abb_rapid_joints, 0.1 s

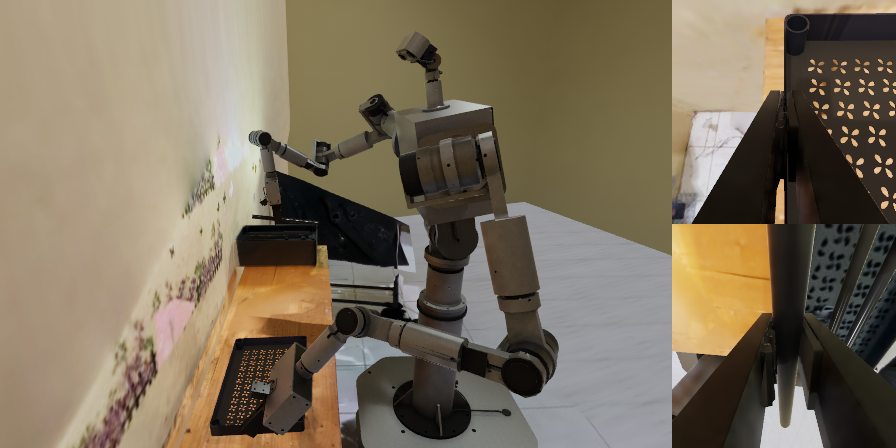R joints 153 -53 -99 -78 56 126 24, 543 -368 184, -11 0 -99, 14 -99 -2, 13. L joints 91 87 -75 -107 19 57 -49, 509 433 43, 63 3 -78, 3 -100 -1, 2. Base. Head 0 57. Camera 359 1035 677, -2 -94 -34, -100 2 0
T_ROB_R: MoveAbsJ [152.9,-52.8,-99.1,-77.9,55.6,126.0,23.7], vmax, fine, tool0;
T_ROB_R: g_MoveTo 13.2;
T_ROB_L: MoveAbsJ [91.2,86.8,-75.3,-106.5,19.1,57.0,-48.5], vmax, fine, tool0;
T_ROB_L: g_MoveTo 1.5;
Set_base [0.0,0.0,0.0];
Set_head [0.0,57.0];

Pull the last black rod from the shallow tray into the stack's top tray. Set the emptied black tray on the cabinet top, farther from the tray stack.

T_ROB_R: MoveAbsJ [152.8,-52.4,-99.4,-77.8,55.9,126.1,23.9], vmax, fine, tool0;
T_ROB_R: g_MoveTo 10.1;
T_ROB_L: g_MoveTo 0.0;
Set_base [0.0,0.0,-0.1];
Set_head [0.0,56.9];
